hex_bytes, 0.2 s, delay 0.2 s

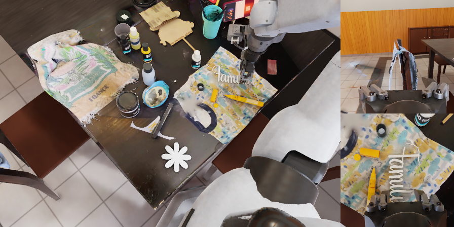R 254 833 482, 0 100 -1, 12 1 99, 55. L -510 696 -62, -65 25 72, 74 0 67, 90. Camera 876, 0 93 37, 100 0 0

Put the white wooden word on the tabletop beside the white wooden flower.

97482B7847A87E762B846800800800800800800000
